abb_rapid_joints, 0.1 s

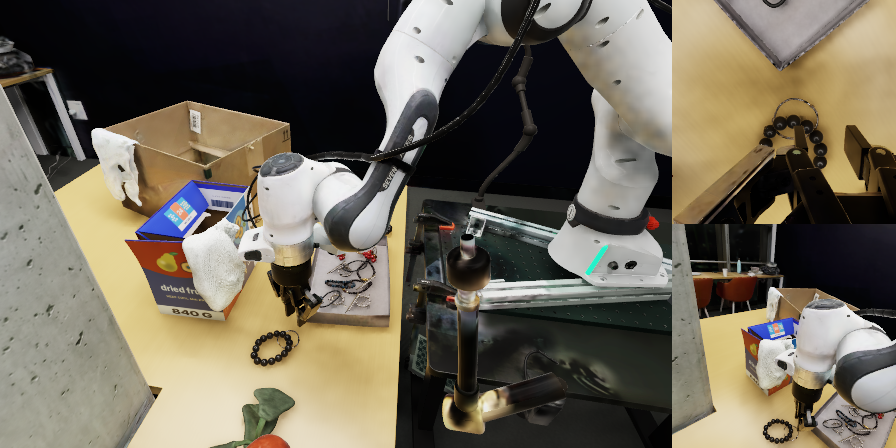R joints 10 47 13 -102 -19 146 -22, 595 250 86, 0 -1 -100, -83 55 0, 34. Camera 404 752 683, 17 -80 -57, -98 -21 0
MoveAbsJ [10.1,47.0,12.9,-101.5,-18.6,146.2,-22.0], vmax, fine, tool0;
g_MoveTo 33.8;

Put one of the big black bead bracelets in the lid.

MoveAbsJ [13.4,54.7,12.9,-90.6,-18.1,142.9,-20.8], vmax, fine, tool0;
g_MoveTo 33.5;
